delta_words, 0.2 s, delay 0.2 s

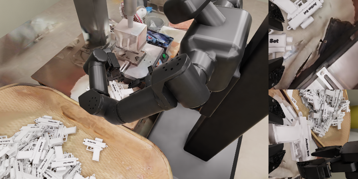R -25 860 611, -89 42 -15, -20 -7 98, 40. L -128 849 665, -9 97 23, 92 -1 39, 58. Camera 975, 0 81 59, 100 0 0

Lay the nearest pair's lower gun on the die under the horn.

R right 5 up 3 away 13 cw 5 close 40 L left 3 up 49 near 20 tipaway 1 ccw 3 tipleft 2 open 7
